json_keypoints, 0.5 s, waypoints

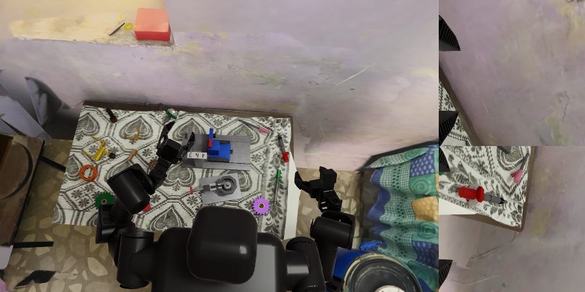R 367 -342 120, 77 20 -60, 25 -97 0, 94. L 450 165 274, 90 -25 -35, -35 -89 -28, 71. Camera 68 15 1243, 32 1 -95, 6 -100 1
{"right": {"points": [274.1, -366.4, 192.4, 352.0, -287.0, 119.7, 381.2, -397.6, 120.1]}, "left": {"points": [341.7, 194.5, 315.9, 434.3, 124.5, 261.2, 466.2, 205.7, 286.8]}}

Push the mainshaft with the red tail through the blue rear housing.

{"left": {"points": [406.0, 171.6, 388.5, 449.1, 120.0, 281.5, 509.1, 158.2, 316.6]}}
